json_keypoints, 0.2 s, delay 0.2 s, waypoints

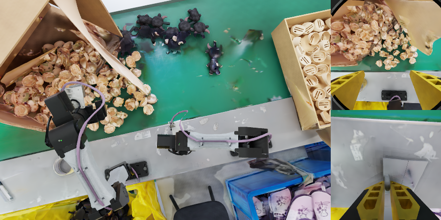R 81 26 25, 0 -1 -100, 7 -100 1, 8. L 271 344 306, 47 2 -88, 0 -100 -2, 94. Camera 78 92 1094, 16 -3 -99, -21 -98 0
{"right": {"points": [81.2, 26.8, 144.7, 79.8, 39.7, 24.6, 81.8, 11.4, 24.8]}, "left": {"points": [214.8, 341.6, 412.1, 270.8, 286.7, 304.7, 270.5, 401.1, 307.0]}}

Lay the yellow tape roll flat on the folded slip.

{"right": {"points": [81.5, 26.8, 160.6, 79.0, 49.8, 40.2, 82.1, -0.5, 41.0]}, "left": {"points": [187.2, 387.7, 370.9, 228.1, 333.2, 257.3, 228.4, 445.6, 259.1]}}
